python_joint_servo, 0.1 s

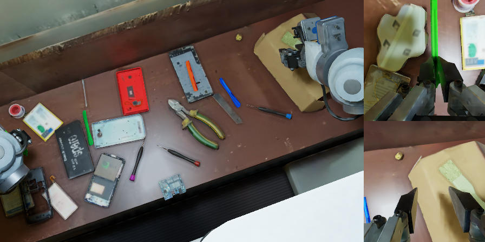R joints -4 9 -67 127 105 -9 49, 400 -311 122, 55 -4 -84, -8 -100 0, 39. L joints 52 -28 4 -109 -118 25 -67, 416 361 57, 31 14 -94, 41 -91 -1, 7. Camera 116 59 1029, 22 -8 -97, -35 -94 0
right.servo_j([-0.062, 0.156, -1.176, 2.208, 1.834, -0.150, 0.855])
right.gripper.move(0.039)
left.servo_j([0.913, -0.482, 0.073, -1.905, -2.052, 0.441, -1.177])
left.gripper.move(0.007)

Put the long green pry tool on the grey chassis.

right.gripper.move(0.040)
left.servo_j([0.911, -0.481, 0.070, -1.909, -2.051, 0.439, -1.175])
left.gripper.move(0.002)
